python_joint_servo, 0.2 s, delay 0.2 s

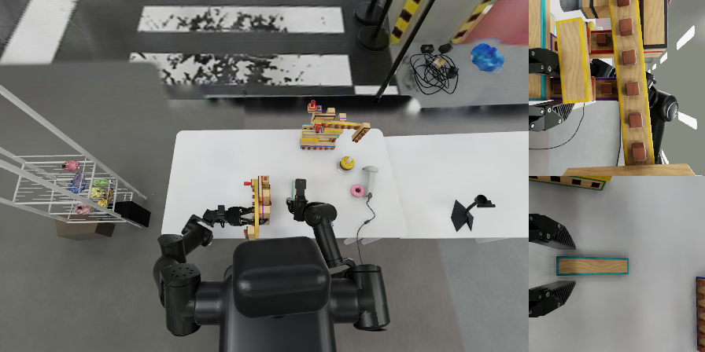R joints -5 -5 13 -101 -44 65 -45, 428 -136 32, 45 -3 -89, -7 -100 0, 48. L joints -31 31 -83 -46 58 -57 -60, 325 19 141, 0 -100 0, -100 0 -1, 31. Camera 47 22 1337, 37 0 -93, -2 -100 -1
right.servo_j([-0.086, -0.081, 0.226, -1.757, -0.774, 1.136, -0.786])
right.gripper.move(0.048)
left.servo_j([-0.541, 0.541, -1.446, -0.807, 1.021, -0.992, -1.054])
left.gripper.move(0.031)

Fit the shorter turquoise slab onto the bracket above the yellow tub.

right.servo_j([-0.123, -0.162, 0.308, -1.687, -0.881, 1.025, -0.820])
right.gripper.move(0.008)
left.gripper.move(0.000)
